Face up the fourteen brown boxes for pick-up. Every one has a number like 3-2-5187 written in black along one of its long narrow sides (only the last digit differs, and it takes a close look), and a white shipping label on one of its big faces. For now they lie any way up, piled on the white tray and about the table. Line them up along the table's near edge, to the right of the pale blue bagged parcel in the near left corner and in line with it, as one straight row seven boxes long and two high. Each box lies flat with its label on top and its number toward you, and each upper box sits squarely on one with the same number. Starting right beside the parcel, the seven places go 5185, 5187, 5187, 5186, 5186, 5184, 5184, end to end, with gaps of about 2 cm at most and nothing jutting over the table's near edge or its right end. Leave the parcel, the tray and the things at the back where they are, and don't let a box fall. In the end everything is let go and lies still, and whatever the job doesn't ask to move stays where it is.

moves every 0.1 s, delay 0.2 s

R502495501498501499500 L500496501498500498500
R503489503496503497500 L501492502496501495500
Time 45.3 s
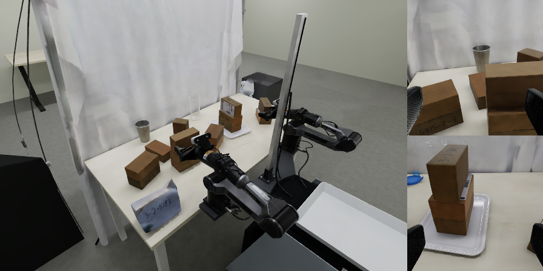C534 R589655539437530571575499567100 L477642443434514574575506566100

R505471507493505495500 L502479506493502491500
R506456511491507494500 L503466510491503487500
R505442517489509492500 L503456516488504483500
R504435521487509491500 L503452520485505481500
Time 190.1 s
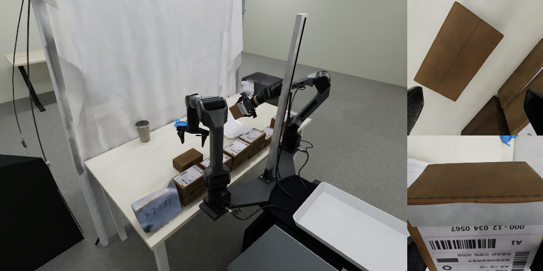C534 R558658551450572549449430551078 L485670470492599492596505474098

R547538498474510453490 L488529513479535517500
R540530485470507461490 L488524504484520511500
R534523476469505469490 L489518498489509506500
R525514479479503482490 L493508496496502503500
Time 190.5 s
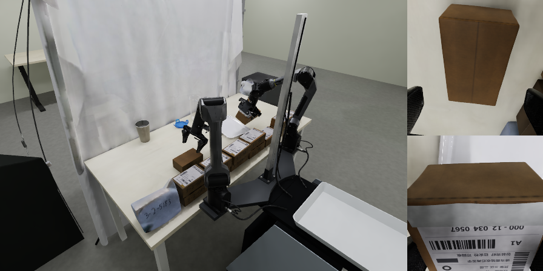C534 R573669556500593537432473568078 L480678475467592481572511432098

R517509483489501491490 L497501497499500501500
R511505490496500496490 L497499497
R508503494498500497490 L497500497
R506502495 L497500497
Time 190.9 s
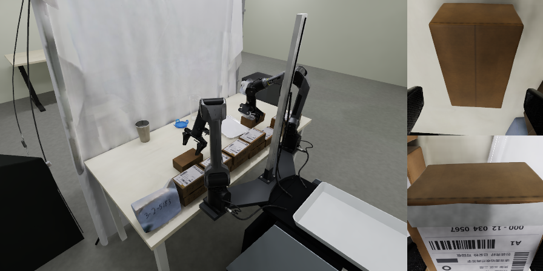C534 R580673550518597519432499573078 L479681474464591478569510429098

R505501496 L497500497
R505500497 L497500497
R504500497 L497500497
R504500497 L497500497
R504500497 L497500498
R503500498 L497500498
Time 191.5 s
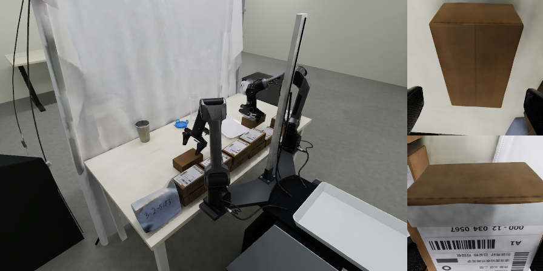C534 R581673550520596518432500573078 L479680474464591478569510429098

L498500499
hold
hold
hold
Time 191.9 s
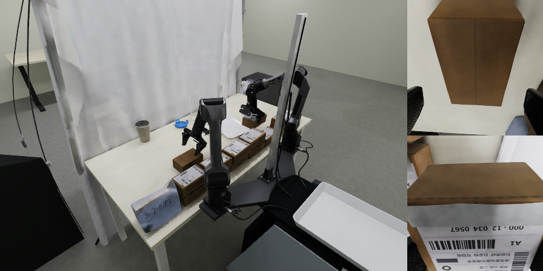C534 R581673549521596517432502573078 L478680474464590477569510429098

R503500496 L497507498499499501500
R506500493 L494515496
R513503485 L488527491496498501500
R519505478 L485537488493497501500
R523506474 L485538488493497501500
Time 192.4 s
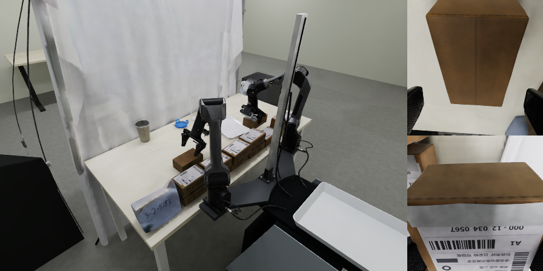C534 R583673547521596517432502573078 L477682473463590476570510429098

R523506474 L487535489493497501500
R523506474 L491525492496498501500
R523506473501501500490 L494518495497499501500
R518509478 L497511497498500500470
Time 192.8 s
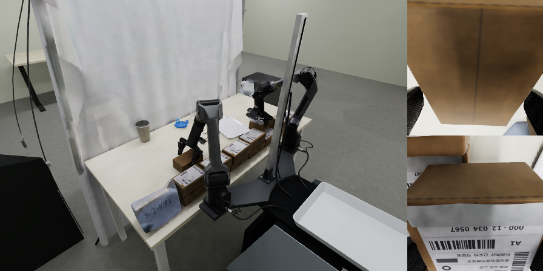C534 R592674539522596517432503573078 L472693468463587468572506431098

R514511483 L499507499499500500470
R509511489 L500504500499500500483
R504509494 L500504500499500499491
R499505498501500502523 L500496499499500499491
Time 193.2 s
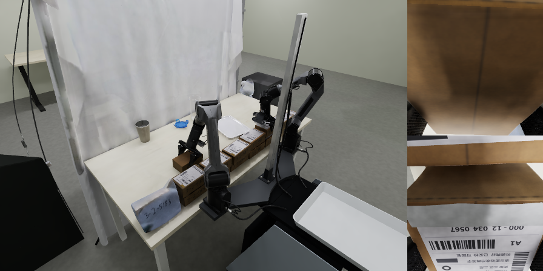C534 R599677531523596517432503574078 L471695467462586466573505432078

R498503500501499502523 L501488499499500499491
R497502501501499502514 L502473504503501499490
R498502502 L503458510507502498490
R497496500500500501500 L501451531523507499490
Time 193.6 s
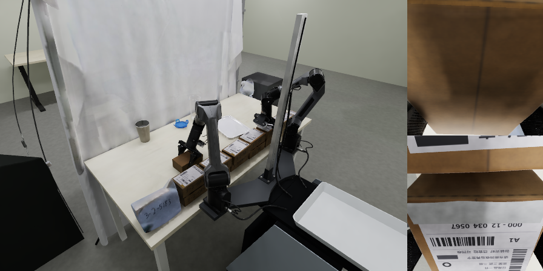C534 R600678530522596517433503574099 L471694467463586466573505432078

R497490498499500500500 L498450548537512501490
R495480495 L502458561547515501490
R494472493 L508466566551517500490
R492470493500499506500 L517470568551518497490
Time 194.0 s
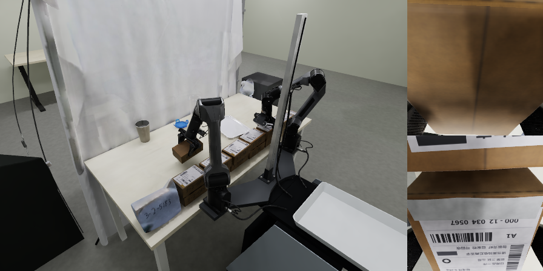C534 R599677530522596517433502574099 L470681477461592493567523430078

R492471495501499513500 L525469569550518495490
R488477503498513514500 L536470569547520491490
R484482511494528512500 L544470568545522488490
R478488515489542512500 L554468563541525483490
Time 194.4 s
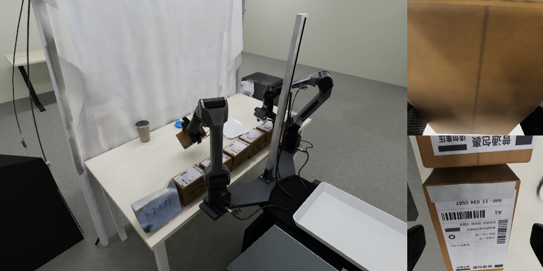C534 R596668528514597518434495575099 L476675501469582548556557440078

R475492515485550512500 L562467558538527479490
R471496511481554512500 L566463553536530476490
R468497508479555513500 L565458550537531476490
R465494504477554514500 L553455544536528477490
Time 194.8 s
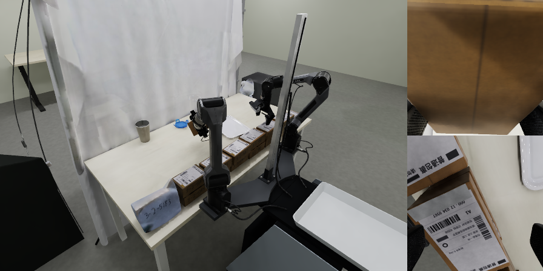C534 R589663531504600503474498597099 L494668524499556583553570453078

R462491502475553516500 L544454537534526479490
R458485499473552517500 L529462525526519484490
R455481498472551517500 L519470516519514489490
R452474499469549517500 L509478509512507493490
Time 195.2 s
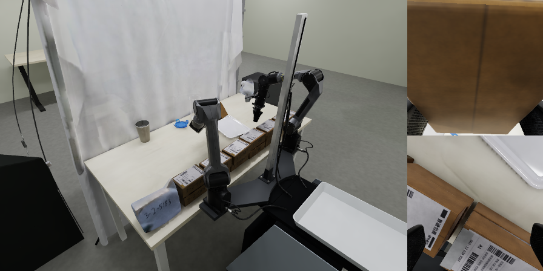C534 R577661530482597482533523592099 L513658540536522591558571460078

R451469500467547518500 L504482506508504496490
R450463503464545519500 L502485504506502497490
R450458506462543519500 L501485504505501498490
R450455513459539518500 L501486503505501498490
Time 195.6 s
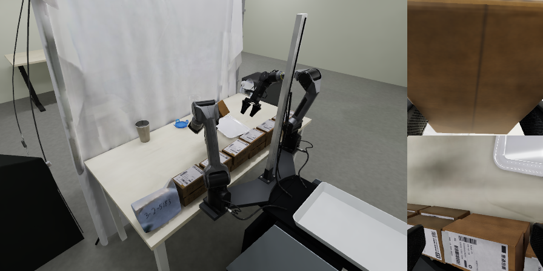C534 R560652529451582470566557548099 L517655542544511589559571462078

R450454518457537518500 L501486503505501498490
R451466516460526514500 L501488503504500498490
R451478512465515511500 L500492502
R464492506479506507500 L499496501
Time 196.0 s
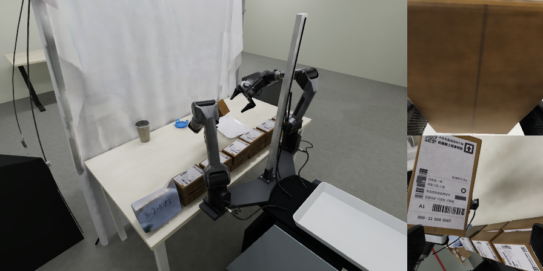C534 R542636533423555468561578488099 L518652543545508589559572463078

R477501500490501504500 L499497501500499500490
R489502500497500502500 L500498501
R494502502
R496502504
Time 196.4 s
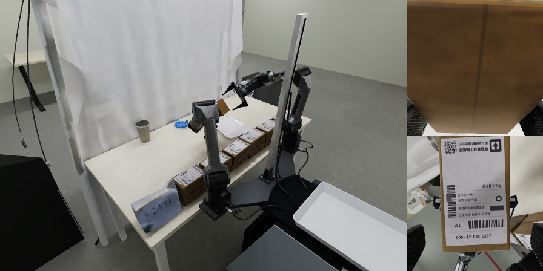C534 R532632534417542464554576464099 L518651543545507589560572464078

R496502504
R496502504
R496502504
R497501503
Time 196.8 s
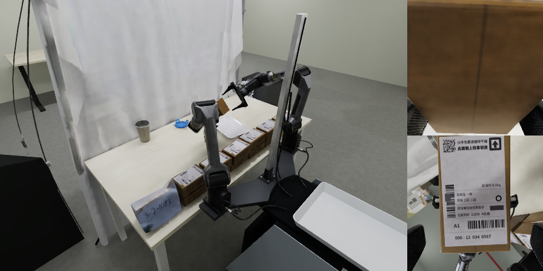C534 R532633534417541463554576464099 L517651544545507589560572464078

R498500503
hold
hold
hold
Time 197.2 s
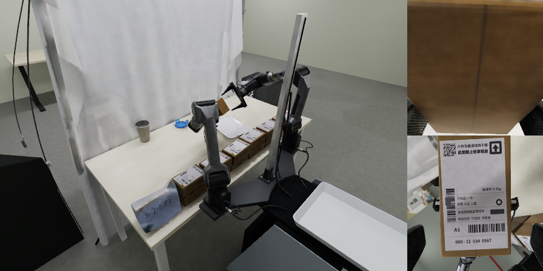C534 R531633535416541464553577464099 L517651544544507589560572464078

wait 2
R495503498
R489505497
R480509492499498501500
R474511488498497502500
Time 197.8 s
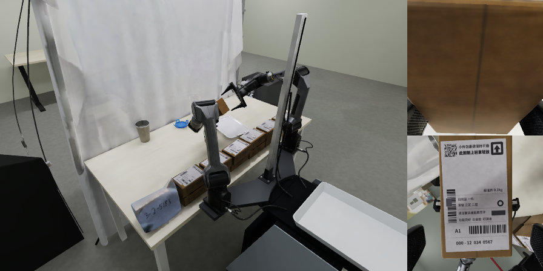C534 R530633535416541464553577464099 L517651544544507589560572464078

R473511487498497502500
R476510489498498502500
R483507492
R488504495
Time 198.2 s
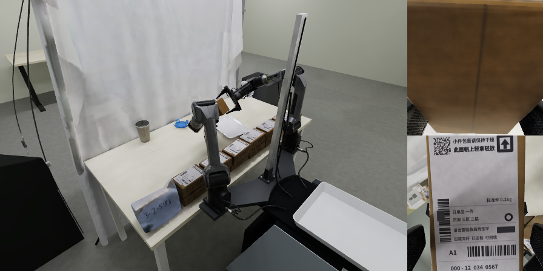C534 R522637531417539460553577464099 L517651544544507589560572464078

R494502497500500500471
R497500499500500500471
R499500499500499500484
R499499500500500500488
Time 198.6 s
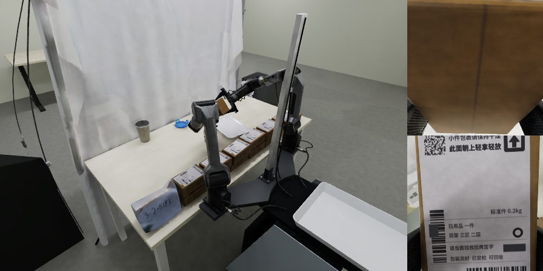C534 R518639529417538460553577464085 L517651544544507589560572465078

R500499500500500500488 L501500500500500500522
R500499499500500500488 L501500500500500500522
L501500500500500500514
R500498498 L502502499
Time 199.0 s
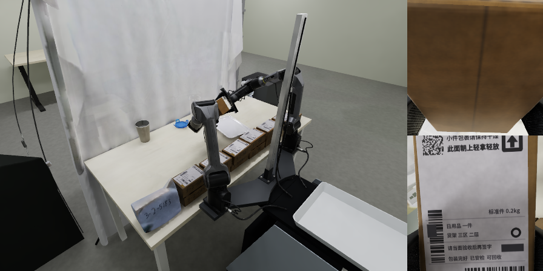C534 R518639530417538460553577464083 L516651544544507590560572465091

R500498499 L499501494500501501500
L496498488501501501500
L489499473
L482502460500501503500
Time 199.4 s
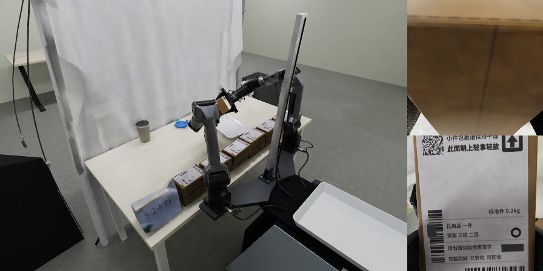C534 R518639529417539460553577464083 L517649544544506590560572466098

L472509446493494506500
L466514438486487510500
R504501505501500500490 L472509442480477510500
R508502510502500499490 L478505450476469509500
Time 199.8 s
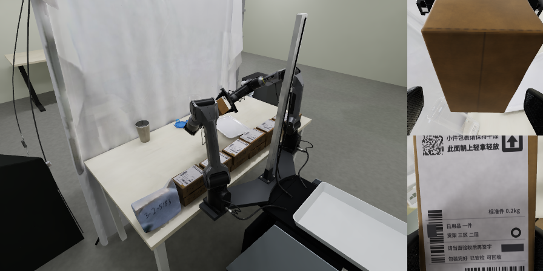C534 R518639529417539460553577464083 L511647530541508591559573466098

R519502523504502498490 L486511455471465504500
R529501536505504496490 L491519456467464499500
R548501546508508492490 L507532454460471493500
R562498550511510488490 L519539453458478489500
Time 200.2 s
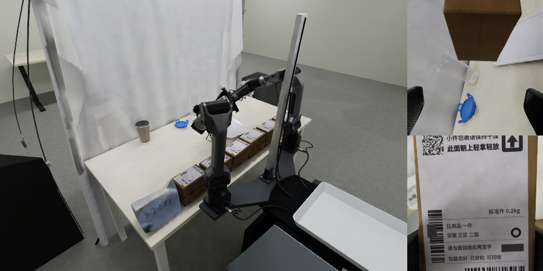C534 R521640534417540461554576464083 L503647514509533594562572469098

R547498532509507491490 L517532465468487490500
R552503527510508486490 L533531464467496489500
R563508526512509482490 L553534459462503486500
R577513532513512476490 L568531451457508486500
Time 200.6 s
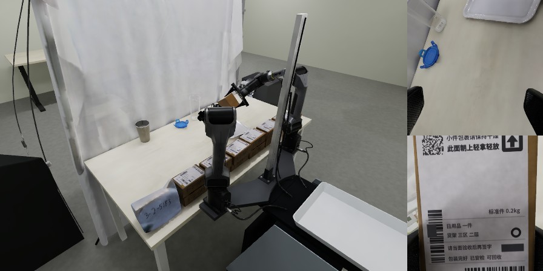C534 R537640549419552474558574466083 L508657498494567574577551461098

R584517535514513472490 L572527446455511486500
R585518537513514471490 L562521451461512489500
R585516539513515471490 L551515458467513491500
R586514542512516472490 L530516475480509495500
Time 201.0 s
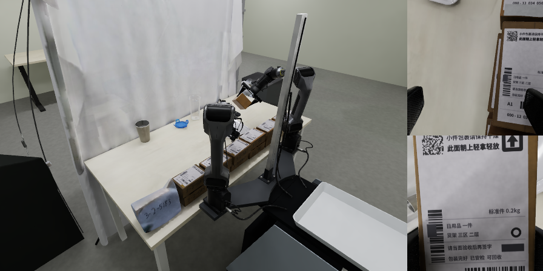C534 R560645559433573492571562468083 L530665482511591540579517441098

R586514544510516472490 L514518488489505499500
R588513542508517473490 L504515495495503501500
R589513541507517474490 L500511496497502501500
R590513537506517476490 L499508496
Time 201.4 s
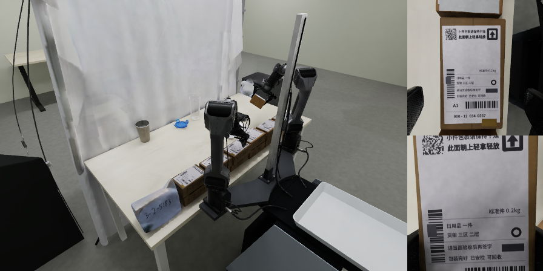C534 R587650572458590510582542461083 L541668474520596520575499434098

R591511533505517477490 L499508496497502501500
R593511528504518477490 L498508495497501501500
R594512524503518478490 L498508495497501502500
R594517517502518479490 L498507495497501501500
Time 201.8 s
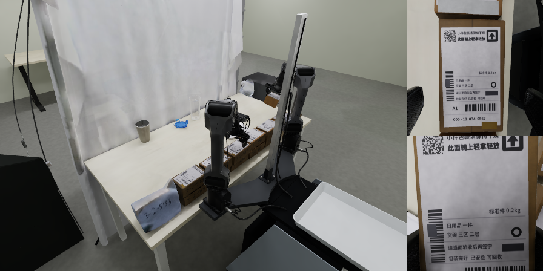C534 R615655583485597519582523447083 L542668474520596521574499433098

R594521512502517480490 L499505496
R572530504501513485490 L499503497
R551537499500510489490 L499501498
R524530498501504494490 L497499500500499501500
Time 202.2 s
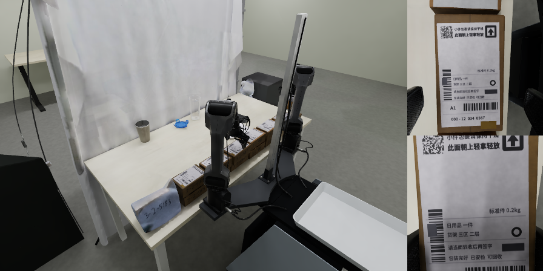C534 R644662588510598519572506431083 L541670473520596519574498433098

R507521499501501497490 L495498501
R503510501 L496498501
R503504503 L497498501
R504503503 L497498501
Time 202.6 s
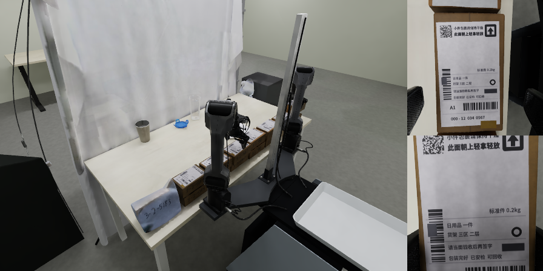C534 R651671587516597517568502427083 L541670473520596518574498432098

R504503502 L497498501
R504503502 L497498501
R503503502 L497498501
R502502501 L498498501
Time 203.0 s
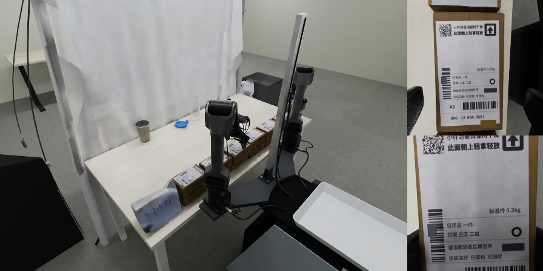C534 R652671588516597518568503427083 L541670473519596518574498432098

R502501501 L499498501
L500498501
L500498501
L500498502
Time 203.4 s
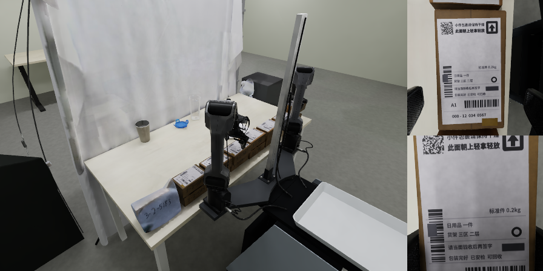C534 R652672588517597519569502427083 L540670473519597518574498432098

L500498502
L500498501
L501498501
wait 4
R498505499 L502506501
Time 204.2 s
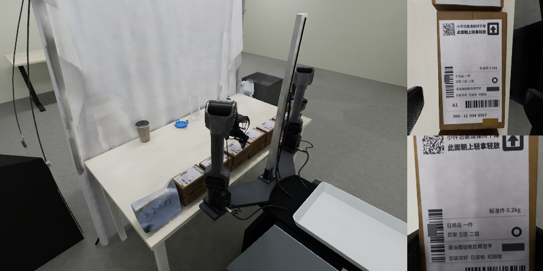C534 R652672588517597519569502427083 L540669473519597518574498433098

R495510498 L503513503500499501500
R493518495 L505525506
R491524493500499501490 L508536508500498500500
R492521493 L508539506
R494515495 L508537505500498500500
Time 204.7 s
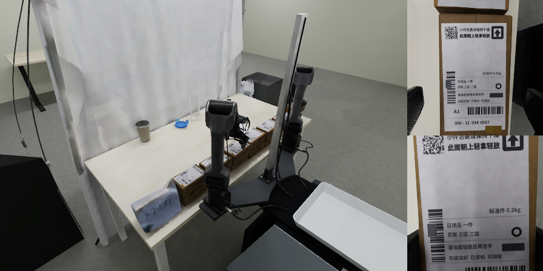C534 R651675587517597519569502428083 L541673475518596519575499434098

R497507498500500500518 L507527503
R499503499500500500518 L505520502
R500502499500500500511 L503513500500499499470
R499502498 L503509498499499499470
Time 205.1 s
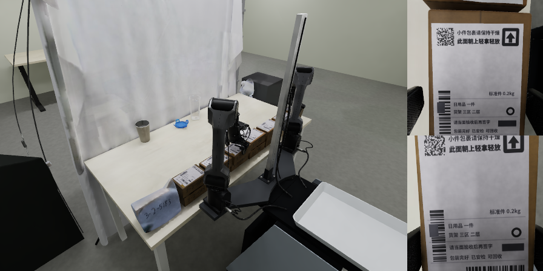C534 R649680586517597520570503428093 L542682477517596520576500435098

R498494496 L502507497499500500483
R497487494 L501507497499500500485
R493470491 L501502496499500500485
R489455491500501501500 L501498496499500500485
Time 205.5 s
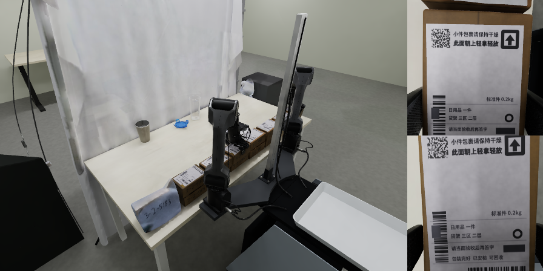C534 R649679586517596520570503428099 L543683478517596521576500435084

R488447492 L499496498499501500490
R489446492500500503500 L497496500499502500490
R492460493 L494499502
R493473494 L493501504499503500490
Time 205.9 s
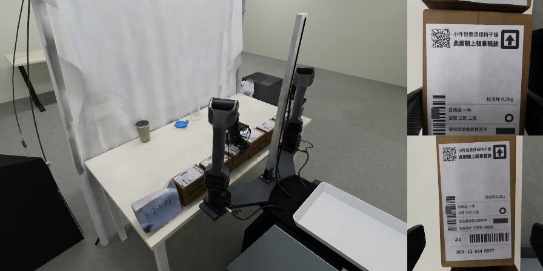C534 R648666584518596520569502428099 L543683477517596520576500435084

R495487495 L495504504
R496493496 L497506504500500500490
R496496497 L499505502500499500516
R496496498 L499504502500499500516
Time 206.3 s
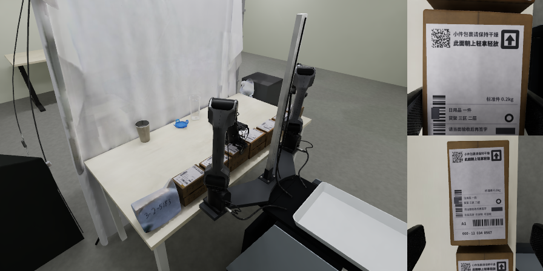C534 R646658583517597520569503428099 L541683478518597519574500433084

R497496498 L499504502500499500511
R497496498 L499503501
R497496499 L498496500
R498498500 L497489499501500500500
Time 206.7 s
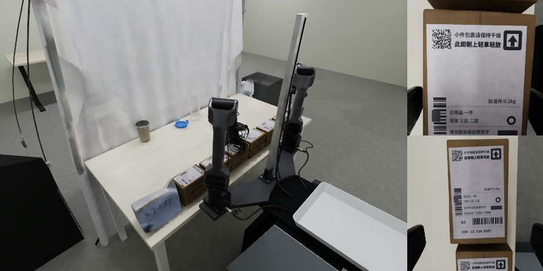C534 R646657583516597520570503428099 L541684478518597519574500433098

L494478497
L491468495501500501500
L491461494
L491459493
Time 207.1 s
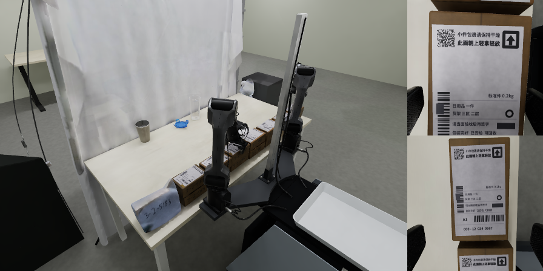C534 R645657583515597520570504428099 L541680478518596520575500433098

L493461493
L494464494
R503503499499501499500 L498476495499500500500
R505507499498502498500 L502487495498501499500
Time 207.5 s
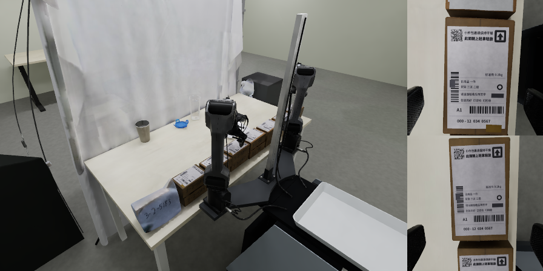C534 R645657583515597520570504428099 L538668476517596520574501433098

R504506499 L502495497
R504506499 L501497498
R504506499 L501497499
R503506499 L501497499
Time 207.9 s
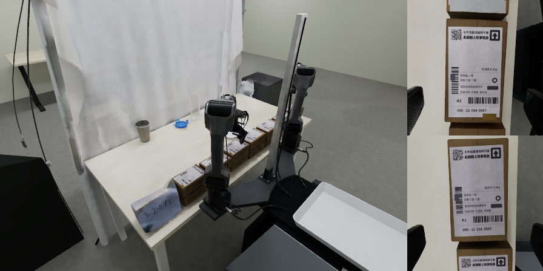C534 R646657583516597520569503428099 L538664475518597519574500433098

R503506499 L501497500
R503506499 L501497500
R503506499 L501498500
R501505499
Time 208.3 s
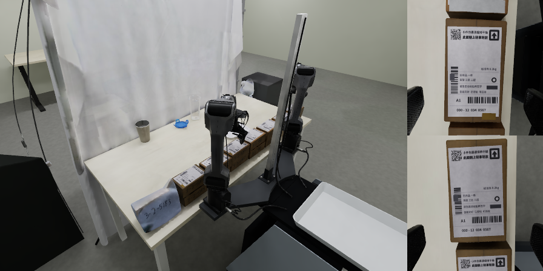C534 R646657583516597519569503427099 L538664475518597519574499433098

R501503500
hold
hold
hold
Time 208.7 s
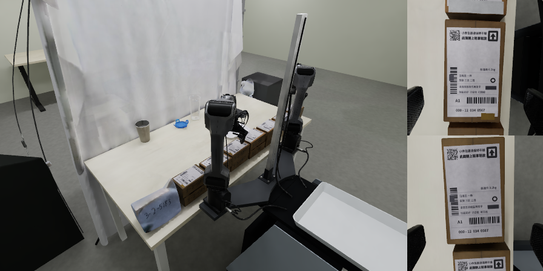C534 R647658582517597518568501427099 L539663475518597519574499433098

hold
hold
hold
hold
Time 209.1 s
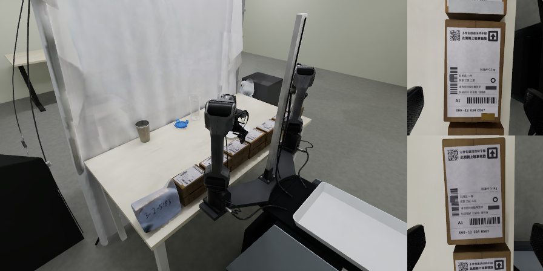C534 R647658582517597518568502427099 L539663475518597519574499433098

hold
hold
hold
hold
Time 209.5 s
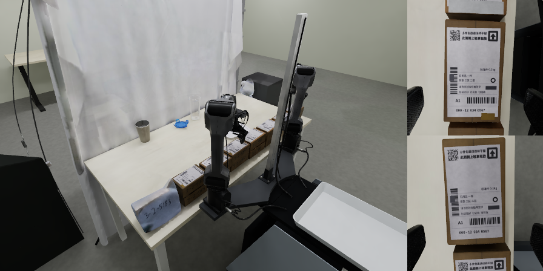C534 R647658582517597518568502427099 L539663475518597519574499433098

hold
hold
hold
hold
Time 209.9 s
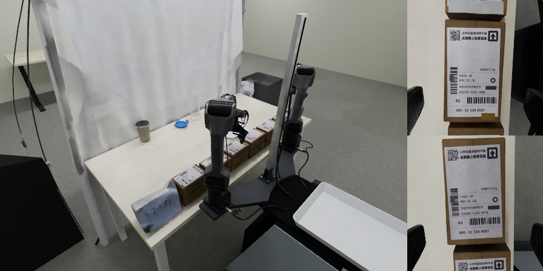C534 R647658582517597518568502427099 L539663475518597519574499433098

done
